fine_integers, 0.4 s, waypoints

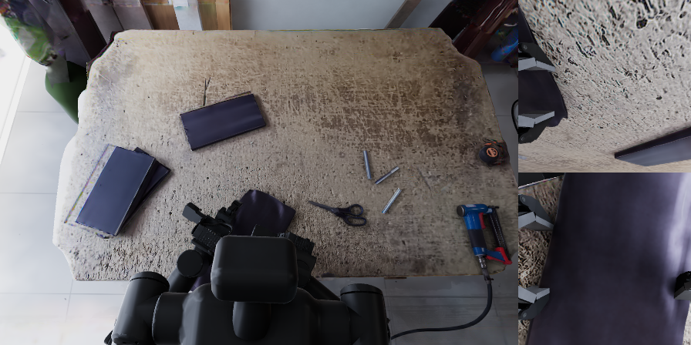R 226 -63 8, 8 25 -96, 95 -30 0, 71. L 358 85 39, 64 -32 -70, 61 -34 71, 51. Camera 20 -13 1244, 37 2 -93, 5 -100 0
22615,-6296,762,-23941,-17476,-3185,7085,35824,8548,3931,20773,12298,5435,5130

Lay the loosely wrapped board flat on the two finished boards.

23690,-985,1358,-23222,-18220,-3216,7008,33965,15863,3755,19889,14198,6038,4986
